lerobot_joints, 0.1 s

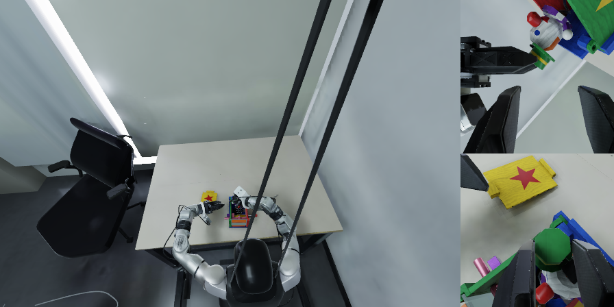R joints -79 -29 31 12 71 71 -8, 375 23 165, 51 55 -66, 73 -68 0, 23. L joints -80 67 -74 33 81 -37 60, 359 106 168, 30 -92 -26, 66 39 -64, 41. Camera -77 75 1094, 65 -4 -76, -9 -100 -2
{"right_j1.pos": -78.6, "right_j2.pos": -29.3, "right_j3.pos": 30.6, "right_j4.pos": 11.7, "right_j5.pos": 71.5, "right_j6.pos": 70.9, "right_j7.pos": -8.4, "right_grip.pos": 27, "left_j1.pos": -80.4, "left_j2.pos": 66.5, "left_j3.pos": -74.5, "left_j4.pos": 33.2, "left_j5.pos": 81.0, "left_j6.pos": -37.1, "left_j7.pos": 59.7, "left_grip.pos": 49}

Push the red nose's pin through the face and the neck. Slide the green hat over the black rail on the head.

{"right_j1.pos": -76.0, "right_j2.pos": -26.2, "right_j3.pos": 24.7, "right_j4.pos": 10.3, "right_j5.pos": 77.7, "right_j6.pos": 74.2, "right_j7.pos": -22.9, "right_grip.pos": 23, "left_j1.pos": -80.4, "left_j2.pos": 66.5, "left_j3.pos": -74.5, "left_j4.pos": 33.2, "left_j5.pos": 81.0, "left_j6.pos": -37.1, "left_j7.pos": 59.7, "left_grip.pos": 48}
